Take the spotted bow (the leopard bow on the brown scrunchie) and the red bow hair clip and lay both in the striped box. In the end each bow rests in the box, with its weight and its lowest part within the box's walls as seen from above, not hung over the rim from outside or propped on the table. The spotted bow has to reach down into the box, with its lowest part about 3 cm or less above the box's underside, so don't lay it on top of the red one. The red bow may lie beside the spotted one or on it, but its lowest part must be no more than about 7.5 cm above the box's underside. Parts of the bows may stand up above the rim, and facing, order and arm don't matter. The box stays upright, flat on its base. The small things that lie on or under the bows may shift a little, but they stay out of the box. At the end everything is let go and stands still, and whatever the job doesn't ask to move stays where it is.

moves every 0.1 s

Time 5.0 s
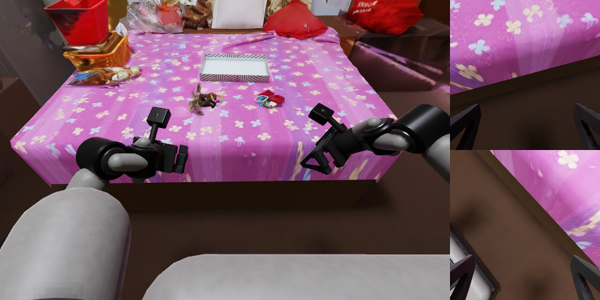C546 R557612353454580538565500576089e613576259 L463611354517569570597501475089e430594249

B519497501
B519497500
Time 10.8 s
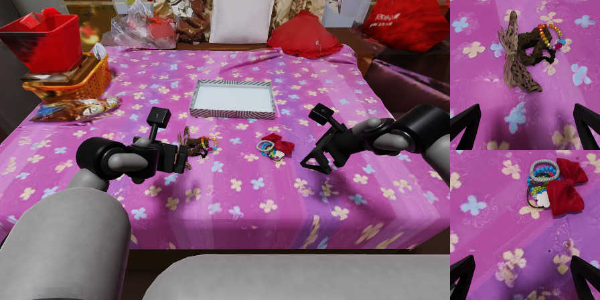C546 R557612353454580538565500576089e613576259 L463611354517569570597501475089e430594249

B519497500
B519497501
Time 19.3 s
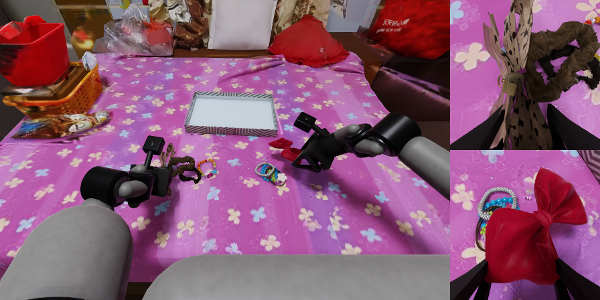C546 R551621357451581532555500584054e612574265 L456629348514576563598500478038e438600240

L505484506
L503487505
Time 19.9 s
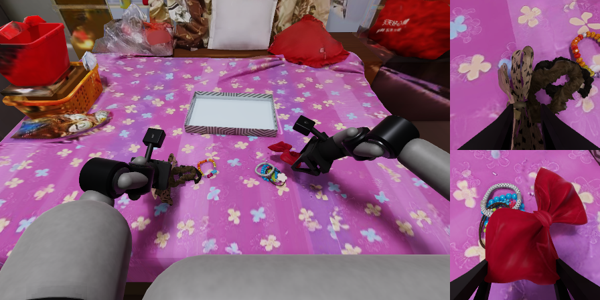C546 R551623356450581531555502584054e612573265 L457625350514575564598500478023e438601242

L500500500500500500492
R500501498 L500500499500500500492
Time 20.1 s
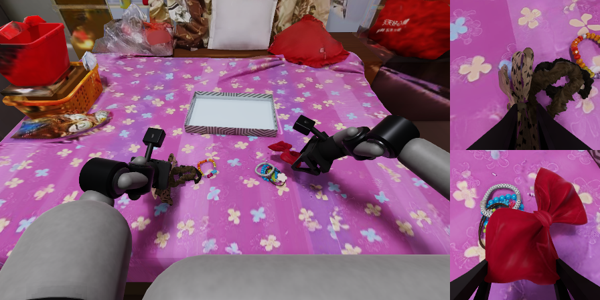C546 R551623356450581531555502584054e612573265 L457625350514575565598500478017e438600242

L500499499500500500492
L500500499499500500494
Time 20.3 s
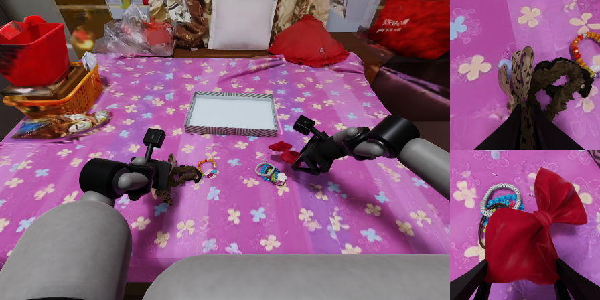C546 R551623356450581531555502584054e612573265 L457625350514575564598500478010e438601242

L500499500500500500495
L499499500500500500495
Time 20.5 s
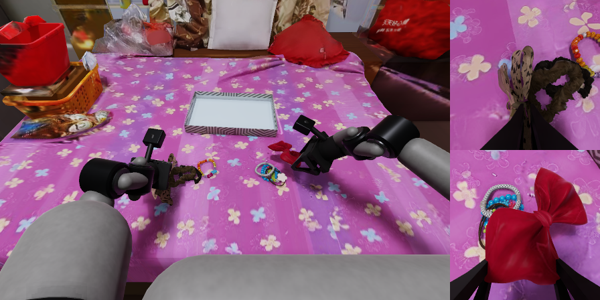C546 R551623356450581531555501584054e612573265 L457625349514575564598500478003e438601242

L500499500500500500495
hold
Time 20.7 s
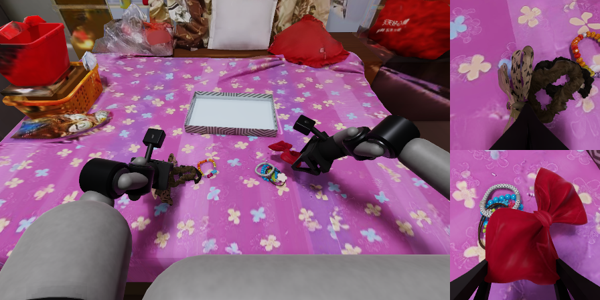C546 R551623356450581531555501583054e613572265 L457625349514575564598500478000e438601242

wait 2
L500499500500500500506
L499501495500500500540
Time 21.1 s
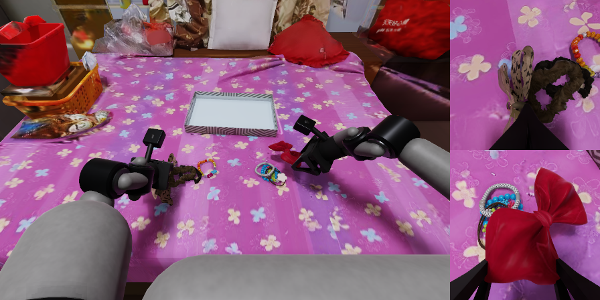C546 R551623356450581531555501583054e613572265 L457625349514575564598500478005e438600242

L498502491500501500540
L498501492500501500540
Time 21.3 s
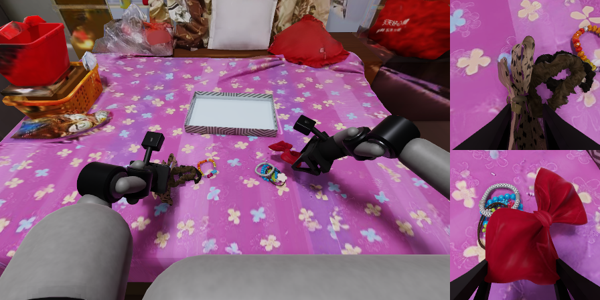C546 R551623356450581531555501583054e613572265 L457627347515576564597499478036e437600240

L499499493500501501540
L499499494501501501536
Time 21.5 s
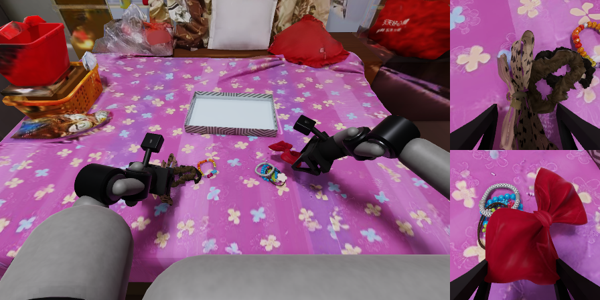C546 R551623356450581531555501583054e613572265 L456627346515576564597500477064e435598239

L498500492501501501522
L499500492500501501507
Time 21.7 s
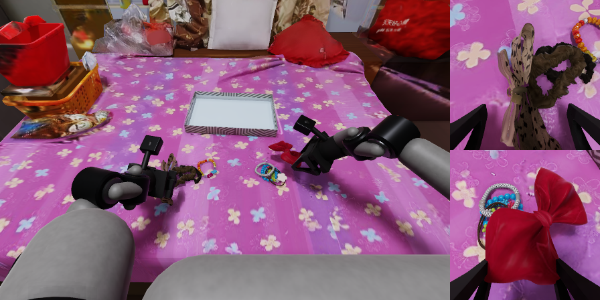C546 R551623356450581531555501583054e613572265 L456628345515576564597500477077e432596237

L499500492
L499500493
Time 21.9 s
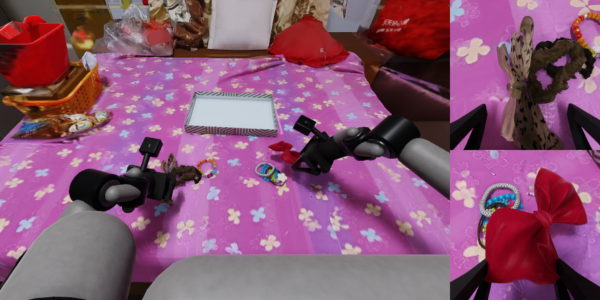C546 R551623356450581531555502583054e613572265 L455628344515576563597500477077e429593236

L499500494500501500500
L501499497
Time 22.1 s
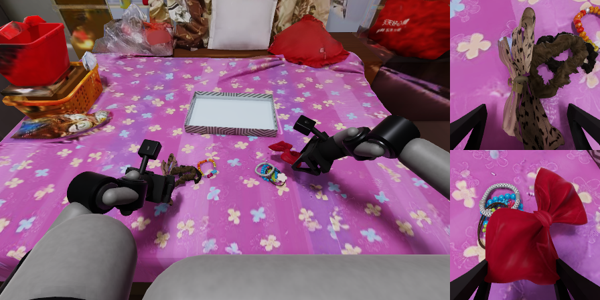C546 R551623356450581531555502583054e613572265 L455629342515576563597501476077e427592236

L502497500
L503496500
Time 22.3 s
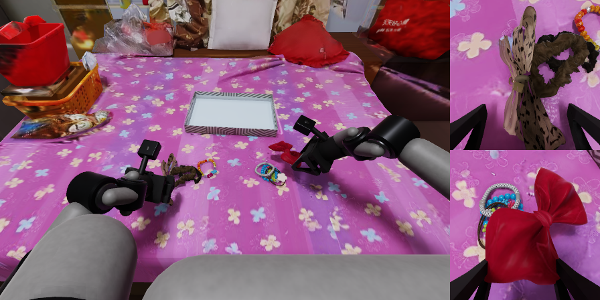C546 R551623356450581531555502583054e613572265 L455629342515576563597501476077e427592235

L503496500
L502497501
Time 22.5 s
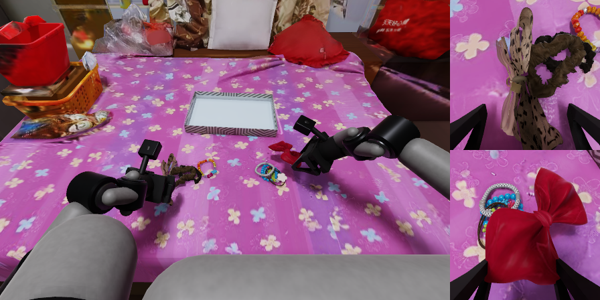C546 R551623356450581531555502583054e613572265 L455628342516576563597500476077e427591236

L500497501
L500497500
hold
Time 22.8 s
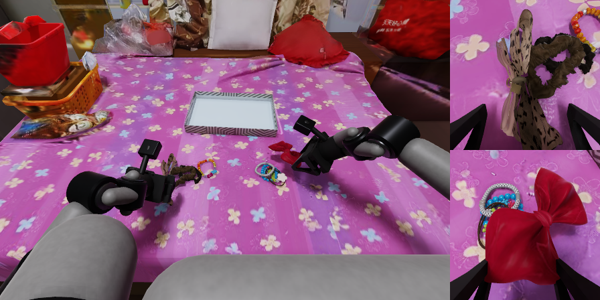C546 R551623356450581531555502583054e613572265 L455628343516576563597500476077e427591236

hold
hold
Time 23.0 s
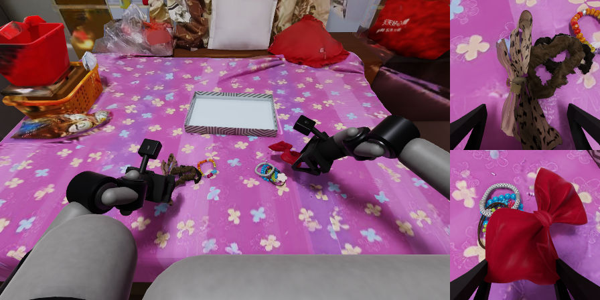C546 R551623356450581531555502583054e613572265 L455628342516576563597500476077e427591236

hold
L499507502500502500500
L499513503500503500500
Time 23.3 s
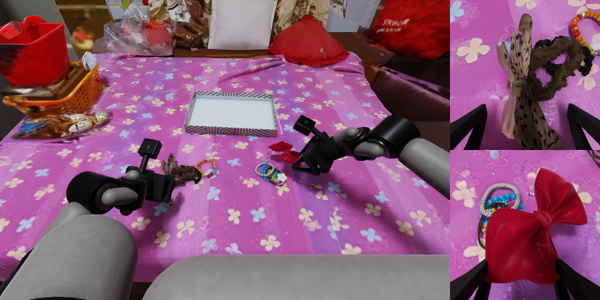C546 R551623356450581531555502583054e613572265 L455629343516575564597501475077e426591236

L497518502499503500500
L498511500
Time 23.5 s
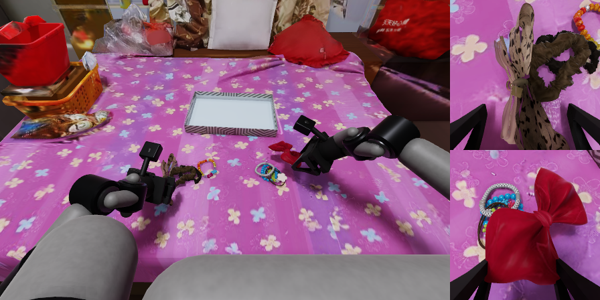C546 R551623356450581531555502583054e613572265 L455631344517575564596501473077e425590236

L499509500e506504498
L501509501e508506498
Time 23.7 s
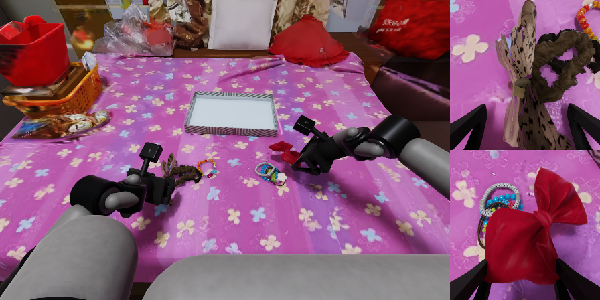C546 R551623356450581531555502583054e613572265 L455633344517575564596501473077e426590236

L501511500
L500510500
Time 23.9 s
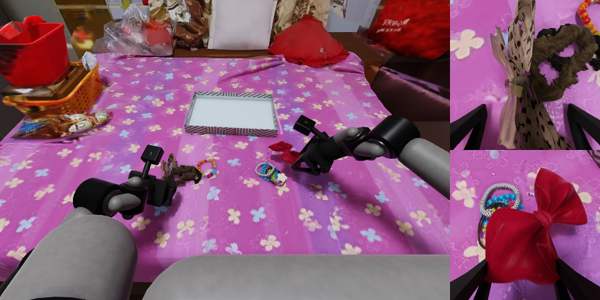C546 R551623356450581531555502583054e613572265 L455635344517575563596501473077e427591235

L500509501
L501507501
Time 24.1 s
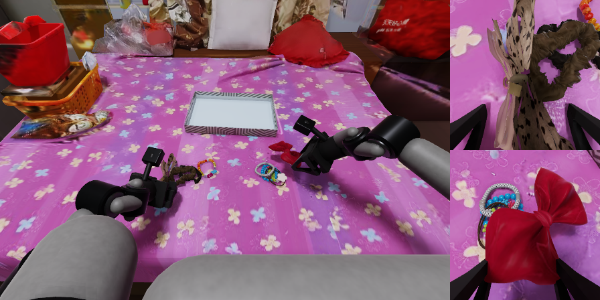C546 R551623356450581531555502583054e613572265 L455636344517576563596501473077e427591235

L499506501
L500504501500501500495e505503499
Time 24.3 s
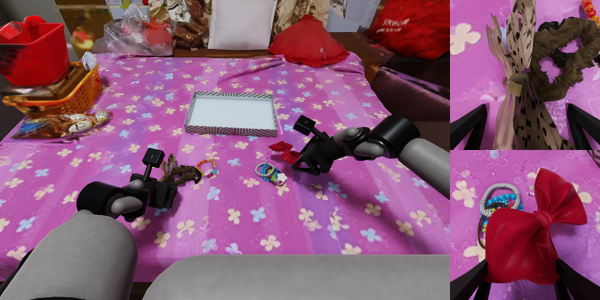C546 R551623356450581531555502583054e613572265 L455637344517575563596501473077e427591235

L500502500500501500495e505503499
L501501499500500500492
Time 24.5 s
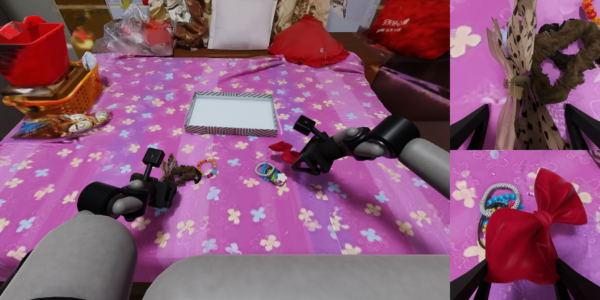C546 R551623356450581531555502583054e613572265 L455637345518575564596501472072e428592235

L500501499499500500492
L500501499499500500492
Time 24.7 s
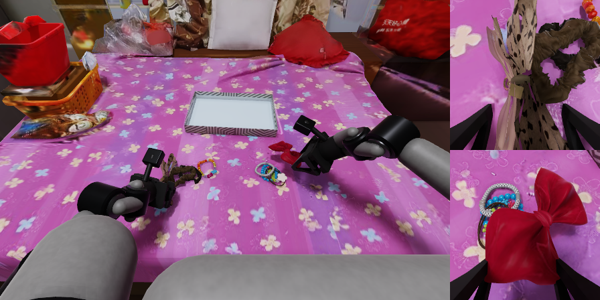C546 R551623356450581531555502583054e613572265 L455637344517575564596501472065e428592235

L500500500499500500492
L500499500500500500492
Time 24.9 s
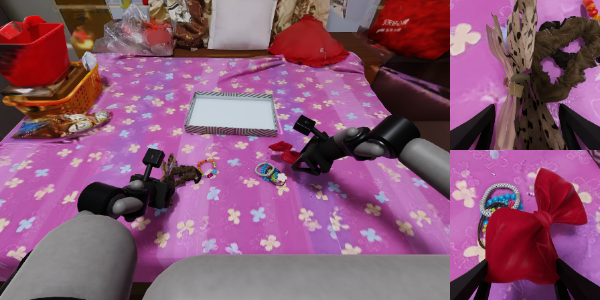C546 R551623356450581531555502583054e613572265 L455638344517576563596501473059e428592235

L501500500500500500492
L501500500500500500492
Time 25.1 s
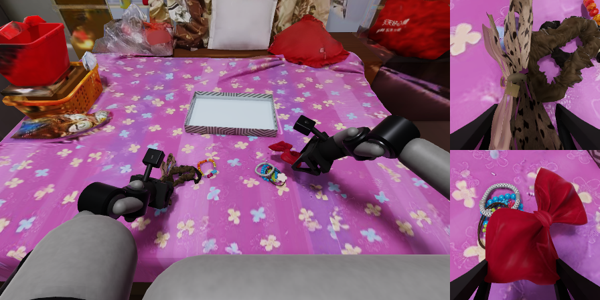C546 R551623356450581531555502583054e613572265 L455638344517576563596501472053e428592235

L501499500500500500492
L500499500500500500492
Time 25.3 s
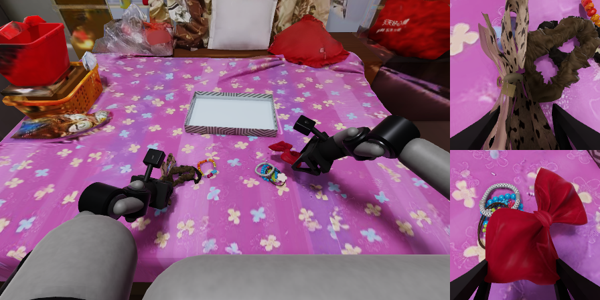C546 R551623356450581531555502583054e613572265 L455638344518576563596501472046e428592235

L499499500500500500492
L499499500500500500492
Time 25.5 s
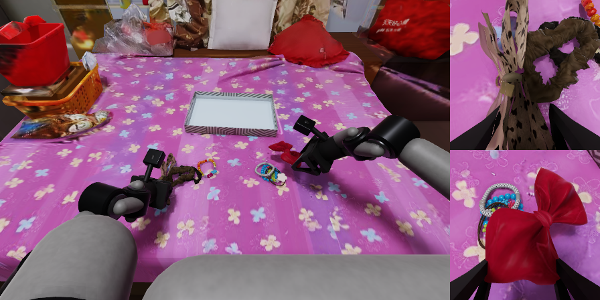C546 R551623356450581531555502583054e613572265 L455638344518576563596501472041e428592235

L499499500500500500492
L500499500500500500492
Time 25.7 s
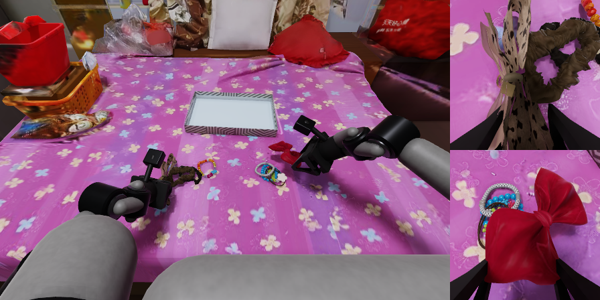C546 R551623356450581531555502583054e613572265 L455638344518576563596501472040e428592235

L500499500500500500492
L499499500500500500495
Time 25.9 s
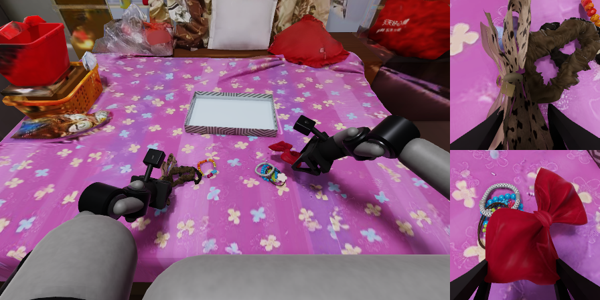C546 R551623356450581531555502583054e613572265 L455638344518576563596501472039e428592235

L499499500500500500506
hold
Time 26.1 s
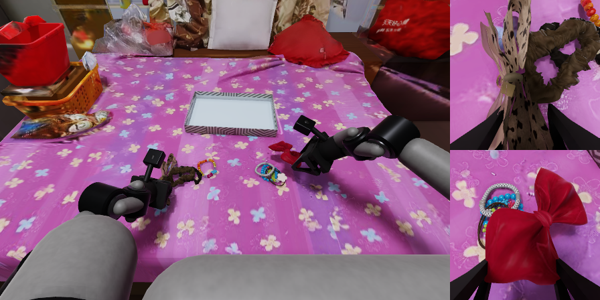C546 R551623356450581531555502583054e613572265 L455638344518576563596501472039e428592235

hold
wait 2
L500491501
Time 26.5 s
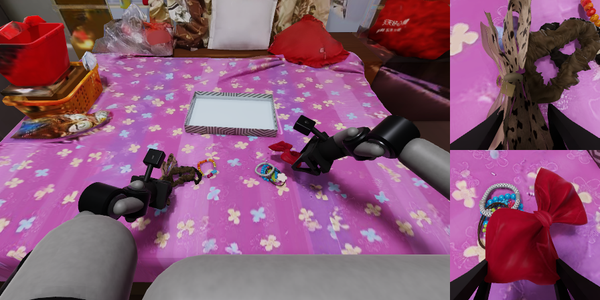C546 R551623356450581531555502583054e613572265 L455638344518576563596501472039e428592235

L500483502
L504475507
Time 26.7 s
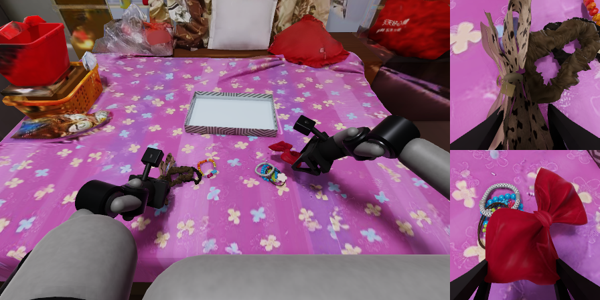C546 R551623356450581531555502583054e613572265 L455636344517577562596500472039e428592236

L509469514501499499500
L510465522502497500500e514511525
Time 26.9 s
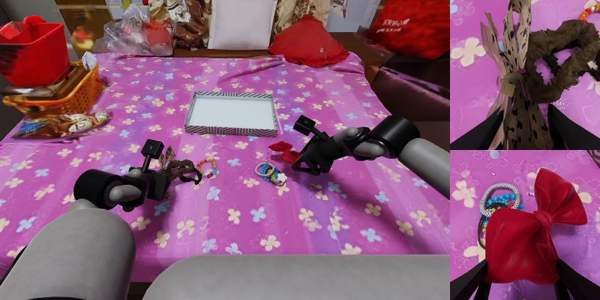C546 R551623356450581531555502583054e613572265 L455631347517577562596500474039e429594240

L512463525502497500500e518513531
L509473518503499499500
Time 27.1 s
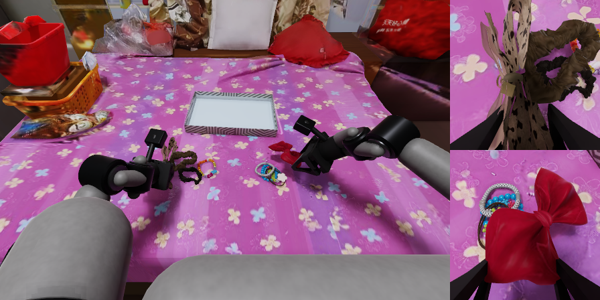C546 R551623356450581531555502583054e613572265 L458625351516576563597500475039e432596245

L503485509
L501497500
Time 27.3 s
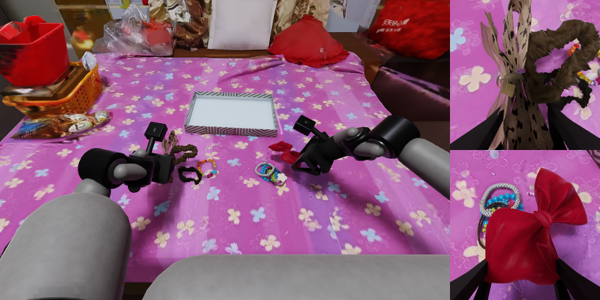C546 R551623356450581531555502583054e613572265 L458623352516575564597500475039e433596246

L501498499
L501497500
L501497500
L501497500
L501497500
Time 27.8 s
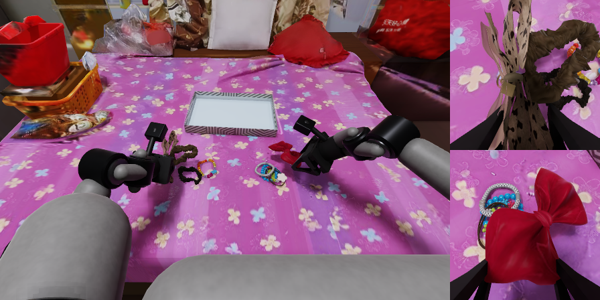C546 R551623356450581531555502583054e613572265 L458623352516575564597500475039e433596246

L501498500
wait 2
R495495510500505500500 L505495513500498500500
